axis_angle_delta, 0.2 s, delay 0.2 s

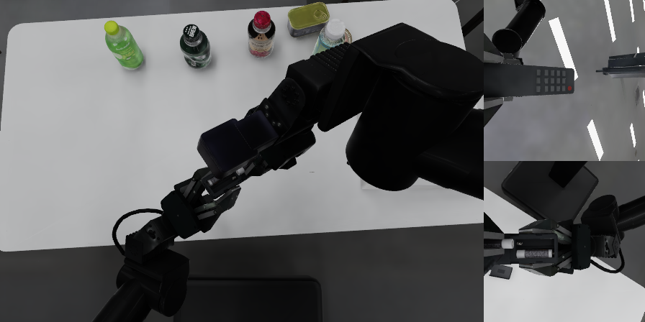R 410 -5 317, -24 34 -91, 83 56 0, 10. L 386 40 279, 46 -68 57, 82 57 0, 38. Camera 304 1 853, 20 2 -98, 1 -100 -2

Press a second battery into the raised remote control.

right position: -2.3 3.3 0.4; rotation: 0.16 -0.17 0.97 0.8; gripper: 0.0
left position: 0.0 0.0 0.0; gripper: 2.2
